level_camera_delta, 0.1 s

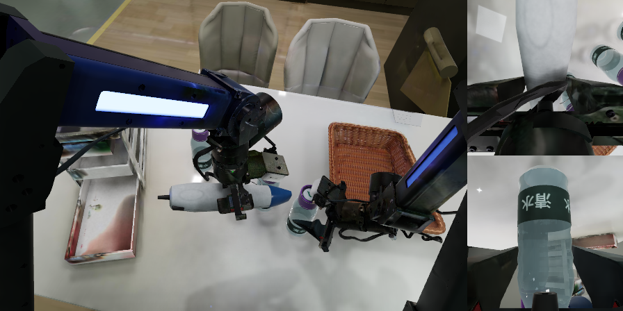R 178 609 295, -74 57 36, -45 -4 -89, 55. L 11 500 275, 5 100 1, -16 0 99, 54. Camera 693, 2 80 60, 100 -3 0

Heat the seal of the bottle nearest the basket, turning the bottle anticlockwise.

R496490497504477504486 L500500500500500500460
